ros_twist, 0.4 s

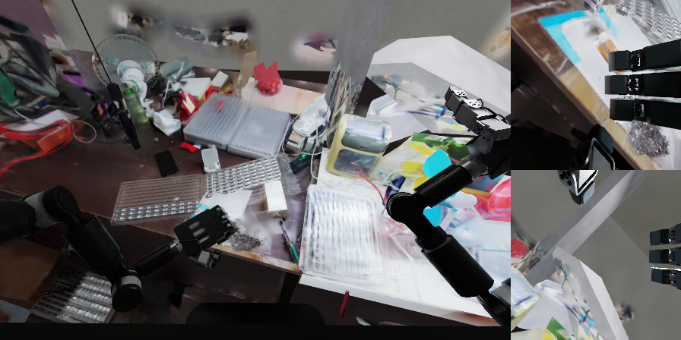R 526 -475 530, 97 20 -13, -21 98 -5, 114, tips -112 -40 144, -161 -173 131, -136 -195 131, -110 -214 123. L 413 120 2, 14 2 -99, 95 -28 13, 20, tips -110 71 126, -94 93 117, -69 110 122, -49 131 116. Base. Camera 42 1 805, 67 0 -74, 1 -100 0

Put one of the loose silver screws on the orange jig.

right_twist: {linear: {x: 0.000, y: 0.000, z: 0.000}, angular: {x: 0.00, y: 0.00, z: 0.00}}
right_gripper: {position: 0.114}
right_thumb: {thumb_x: 0.000, thumb_y: 0.000, thumb_z: 0.000}
right_index: {index_x: 0.000, index_y: 0.000, index_z: 0.000}
right_middle: {middle_x: 0.000, middle_y: 0.000, middle_z: 0.000}
right_ring: {ring_x: 0.000, ring_y: 0.000, ring_z: 0.000}
left_twist: {linear: {x: -0.003, y: 0.000, z: 0.000}, angular: {x: -0.01, y: 0.00, z: 0.01}}
left_gripper: {position: 0.019}
left_thumb: {thumb_x: 0.000, thumb_y: 0.000, thumb_z: 0.000}
left_index: {index_x: 0.000, index_y: 0.000, index_z: 0.000}
left_middle: {middle_x: 0.000, middle_y: 0.000, middle_z: 0.000}
left_ring: {ring_x: 0.000, ring_y: 0.000, ring_z: 0.000}
cmd_vel: {linear: {x: 0.000, y: 0.000}, angular: {z: 0.000}}
